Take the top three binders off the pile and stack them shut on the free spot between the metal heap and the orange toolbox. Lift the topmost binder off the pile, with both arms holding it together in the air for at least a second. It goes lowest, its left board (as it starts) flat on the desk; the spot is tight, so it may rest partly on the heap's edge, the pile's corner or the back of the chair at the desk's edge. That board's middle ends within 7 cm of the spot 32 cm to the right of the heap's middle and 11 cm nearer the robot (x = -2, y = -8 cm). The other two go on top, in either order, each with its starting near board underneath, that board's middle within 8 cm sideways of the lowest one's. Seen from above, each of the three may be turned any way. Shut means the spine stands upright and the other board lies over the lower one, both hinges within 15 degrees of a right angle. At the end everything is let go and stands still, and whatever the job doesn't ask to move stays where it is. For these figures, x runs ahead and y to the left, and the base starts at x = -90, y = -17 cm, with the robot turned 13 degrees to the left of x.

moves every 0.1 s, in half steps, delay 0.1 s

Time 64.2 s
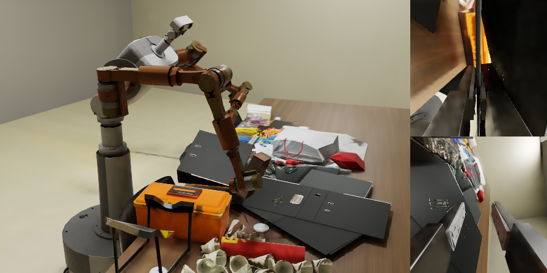C519 R555663620544521587540409501026e504567570 L513674706469528409484404476002e557643854

R509504495501504508500 L474510504
R507506496501504510500 L472512505504500501499
R507506496501502510500 L473512507e497506497
R505504496500502506500 L482506504503500501499
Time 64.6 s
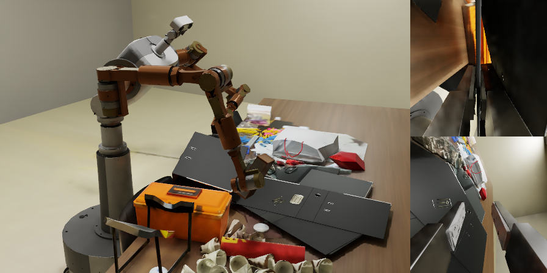C519 R557664619545523586547412499026e505566571 L508677707470530410486405473002e554647854

R505504496500502506500 L486512502
R507504496501502508500 L485520500
R507504496501502508500 L485522499
R507506496501502508500 L483522499
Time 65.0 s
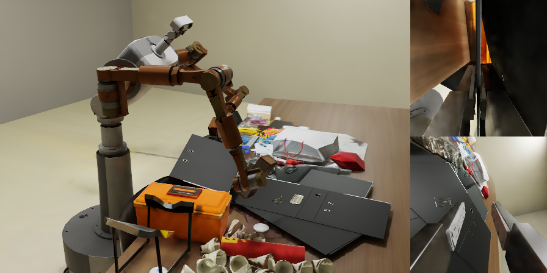C519 R558665618545525586552415498026e505566572 L505681708470531410486405472002e552649854

R507506496501502508500 L484522501
R507506496499502511500 L484522501
R509504495499502511500 L484522501
R507504496500502506500 L485518500
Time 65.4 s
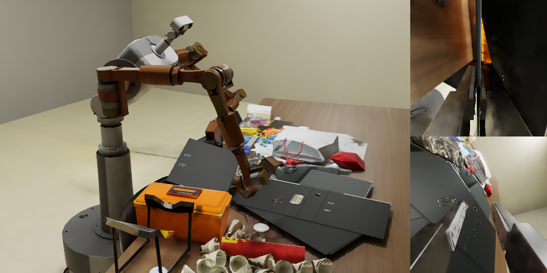C519 R560666617544528585558419497026e506566573 L501686708470531410486405472002e548654854

R508508499500504506500 L487518498
R512510505501506510500 L485520499
R515510508501506510500 L483524499
R515512508499506509500 L483524499
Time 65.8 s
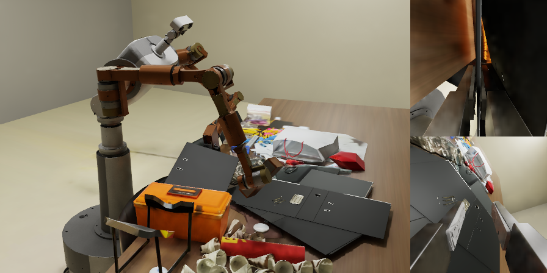C519 R563667617545530584563423494026e507566575 L499690708470531410486405472002e544657854

R515512508499506509500 L485522499
R515510508501506510500 L484522497
R508508504500504506500 L489514497
R511510507500504506500 L491512497
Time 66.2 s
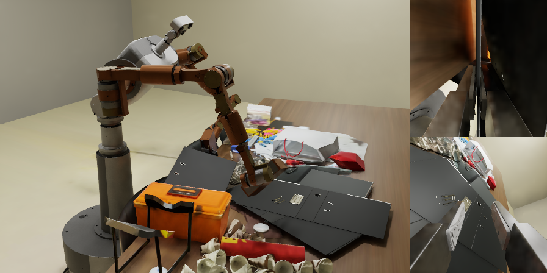C519 R566669619547534582568427491026e508566577 L496695707469531410486405472002e540661854

R518514511499508511500 L492514494
R519514513499508511500 L492516494
R519514515501508510500 L491516492
R519516513499508511500 L491516492
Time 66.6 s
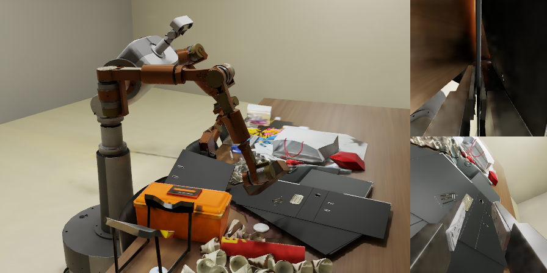C519 R569672621549537579572432487026e510566580 L494699706469531410486405472002e538663853

R511510509498504507500 L494510495
R511510509500506506500 L497504499502502499514
R516514512501508510500 L498506501504502499507
R519514513499508511500 L500506500
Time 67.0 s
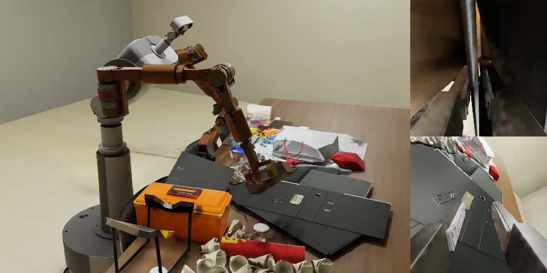C519 R573674623550540577576437484026e511566583 L493700705469531410485405472009e538664852

R519514515499508511500 L500504500504502499500
R519514515501508510500 L498504501506502498500
R513510508500504506500 L502502499
R511512509499504509500 L501506504505502496500
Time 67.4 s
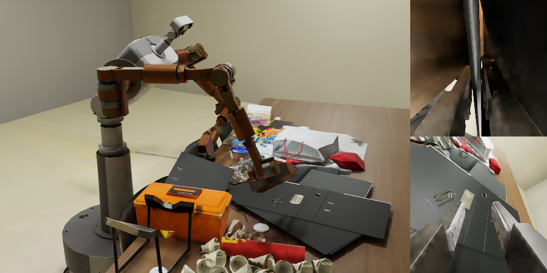C519 R577677626551544574579443479026e512567587 L492701705468534412484406469007e541663849

R516514512499508511500 L502510506509506495500
R519514513499508511500 L503510503509506495500
R519516513499508511500 L505508503509504495500
R519516513501508510500 L502510506510504497500
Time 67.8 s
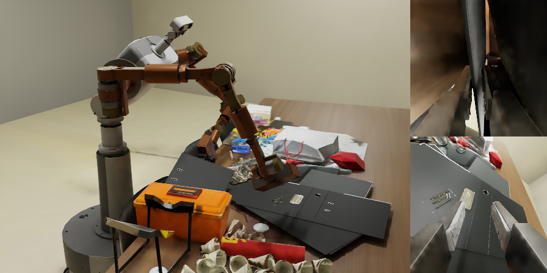C519 R580680629551548571582450475026e514567591 L493703706466540415480409464007e547659846

R511510509500506506500 L503508503507504496500
R511510509498506507500 L505506503507504496507
R516514512499508511500 L504510505509506495507
R519516513501508510500 L504512505511506494500
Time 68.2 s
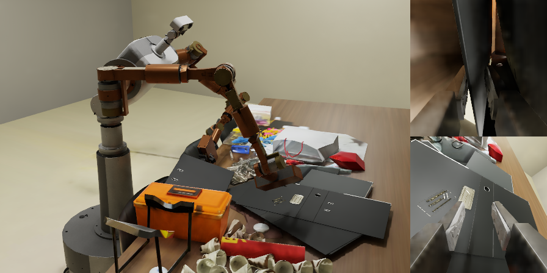C519 R584683631552552568584455470026e515568595 L493705707464547419477412459014e553654842

R519514513501508510500 L504510505511506494500
R517516514499508511500 L504512505511506494500
R511510509498504507500 L504506501507504496500
R511510509501504508500 L503508503507504496500
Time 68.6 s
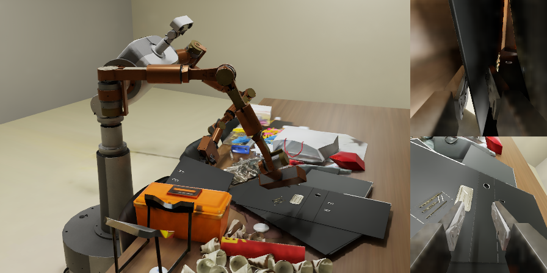C519 R587685634552555565585462465026e516569600 L493708709463555425472416453014e560647835

R518514511501508510500 L504512505510506493500
R519516513499508511500 L504512505510506493500
R517516515499508511500 L504510505510506493500
R519516515499508511500 L504512507511506494500
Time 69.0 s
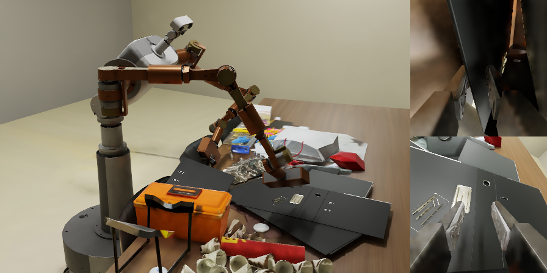C519 R591688637551559563586469459026e517571604 L494711710463562431466421448015e565642829

R511510509500504506500 L505506503505504496500
R511510509500504506500 L506502506503502497500
R518514511499508511500 L508500512505502496500
R519516513499508511500 L510498512505502496500
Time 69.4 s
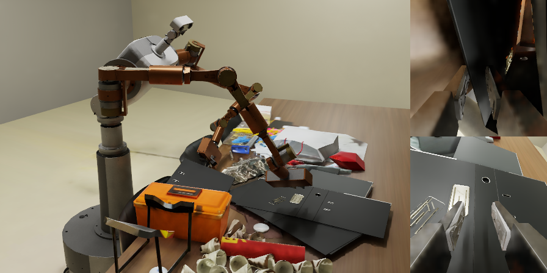C519 R595691639550562560585475455026e518573609 L494712711462566435462425446015e569637825

R517516514499508511500 L508498512505504496500
R517518514499508511500 L508498512505504496500
R511510509500504506500 L506498506
R511510509500504506500 L512490505500502500505
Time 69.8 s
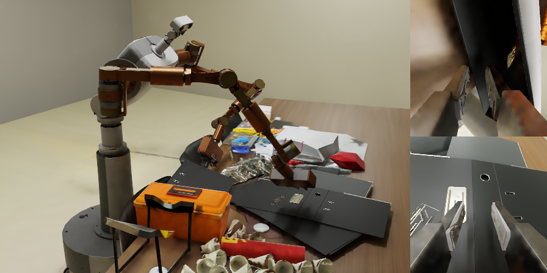C519 R599694642549566557584481450026e519575615 L496711714462569438459427445015e571632823

R516514510499506509500 L516482505496502501505
R516514512499508511500 L521480506496502499500e507482521
R517516514499508511500 L521482506496502499500
R517516514499506509500 L520480504496502499500
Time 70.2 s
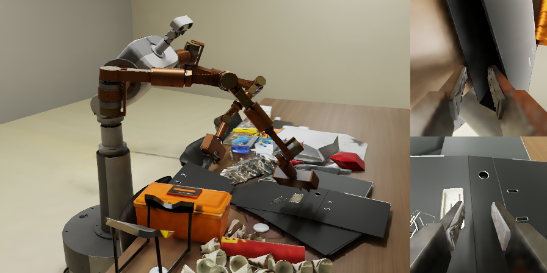C519 R602696644547569555583488445026e519578619 L499708715461567437458426447019e573628825

R514512510499504509500 L516484505
R511510509500504506500 L517484501496502499506
R511512509500506506500 L518484498494502500506
R511512509501506508500 L522482497494502500500
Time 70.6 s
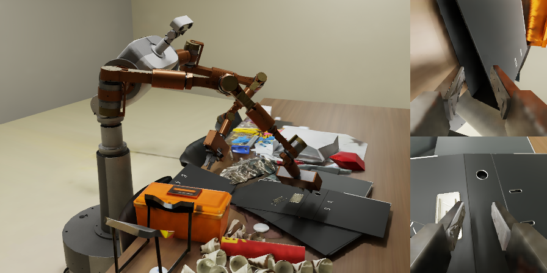C519 R605699646545572553581493441026e520582623 L503703715460565435457424451024e575623828

R513512508498504507500 L522482497494504500500
R513512508498504507500 L522482497494504500500
R511510509501506508500 L522482497494504500500
R511510509500506506500 L520482498494502500500
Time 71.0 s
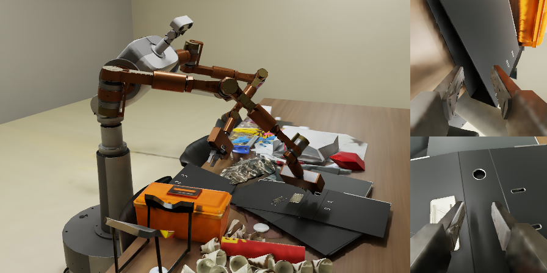C519 R608701648543575551578497438026e520586627 L507699714458561433456422456025e576619830

R511510507499504504500 L518484498496502499500
R505506503 L516486499496502499505
L518486496496502499505
L514488498496502501500
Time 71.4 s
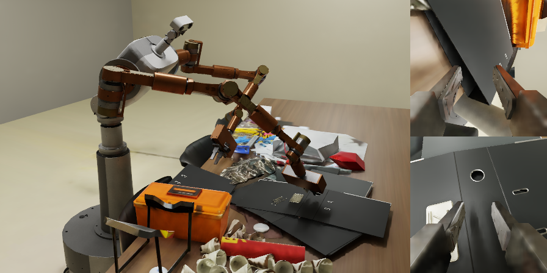C519 R610702649542576550577500436026e520589628 L510695714456559432455420460029e577615831

L514488498496502501500
L512490498
L510492499497502499500
Re501496489 L510492499
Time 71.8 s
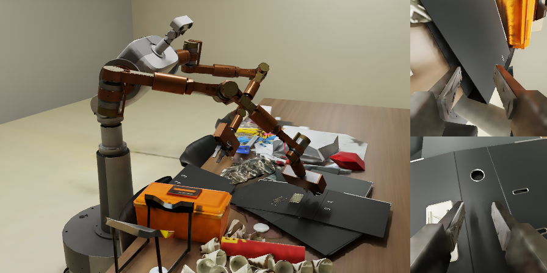C519 R610702649542576550577500436026e520589628 L513693714455557431454419463030e578611832

Re500496487 L510492499497500499500
L508494499496500499500
L506496500
L506496500500502500500
